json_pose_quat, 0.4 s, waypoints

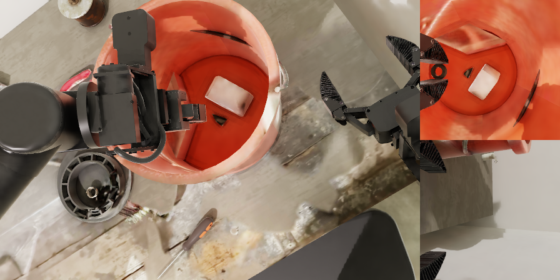R 477 -221 148, 95 15 -27, 16 -99 1, 105. L 464 64 190, 12 -7 -99, -24 -97 4, 22. Camera 284 -104 855, 19 21 -96, -30 -92 -26
{"right": {"position": [0.477, -0.221, 0.148], "rotation": [0.046, -0.794, -0.067, -0.602], "gripper": 0.105}, "left": {"position": [0.464, 0.064, 0.190], "rotation": [0.028, 0.990, -0.121, 0.063], "gripper": 0.022}}

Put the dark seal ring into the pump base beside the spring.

{"left": {"position": [0.471, 0.152, 0.310], "rotation": [0.044, 0.971, -0.160, 0.175], "gripper": 0.000}}
